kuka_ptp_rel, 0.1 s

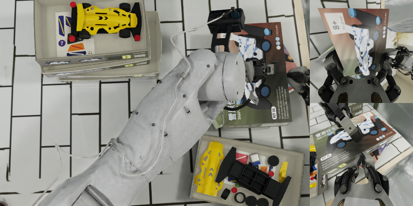R joints -68 -42 65 -68 -70 -57 -6, 455 -272 74, 42 77 -48, 88 -47 1, 0. L joints 42 -110 -47 -47 43 30 -47, 480 -181 76, 32 -44 -84, -12 -90 42, 112. Camera 213 25 940, 22 -1 -97, -4 -100 0

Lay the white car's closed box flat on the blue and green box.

R: PTP_REL {A1 1.63, A2 1.62, A3 -3.39, A4 0.81, A5 0.75, A6 0.68, A7 -1.96}
L: PTP_REL {A1 -0.10, A2 1.63, A3 1.65, A4 -1.63, A5 -1.52, A6 0.58, A7 -0.05}
L: GRIP(109.5)
